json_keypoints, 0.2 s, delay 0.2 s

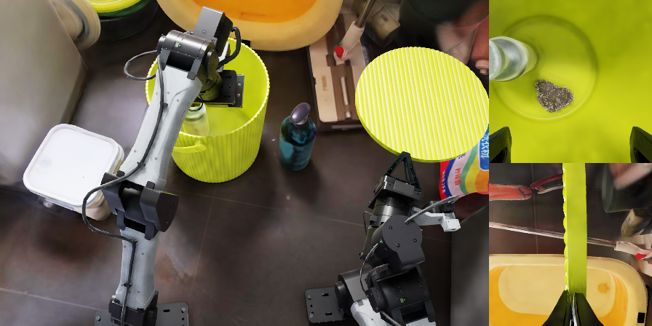R 198 -296 321, 90 -44 2, 1 -2 -100, 5. L 404 25 244, 25 -16 -96, -19 -97 12, 79. Camera -102 19 1032, 41 -4 -91, -10 -100 0
{"right": {"points": [90.1, -243.2, 318.7, 197.6, -296.0, 333.3, 197.8, -296.5, 308.7]}, "left": {"points": [374.3, 44.3, 358.6, 394.3, -23.7, 249.8, 413.1, 73.2, 238.1]}}

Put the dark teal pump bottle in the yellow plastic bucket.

{"right": {"points": [90.2, -243.2, 318.5, 197.8, -296.0, 330.8, 198.0, -296.5, 310.8]}, "left": {"points": [306.5, -5.3, 414.5, 337.0, -83.2, 315.1, 373.3, 8.9, 304.0]}}
